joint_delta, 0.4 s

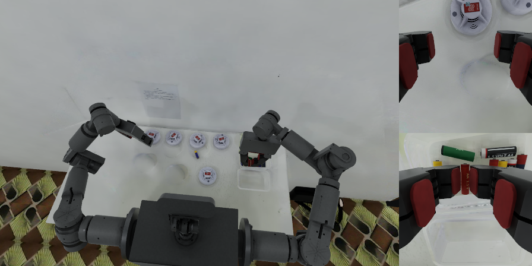R joints 10 73 1 -71 -82 -96 -122, 477 -288 12, 0 1 -100, -8 -100 -1, 26. L joints -153 -72 129 -105 -54 120 -38, 526 333 98, 28 -12 -95, -38 -93 1, 106. Camera -135 -40 1271, 53 4 -85, 9 -100 1

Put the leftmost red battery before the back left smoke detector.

R499495499496499501501482
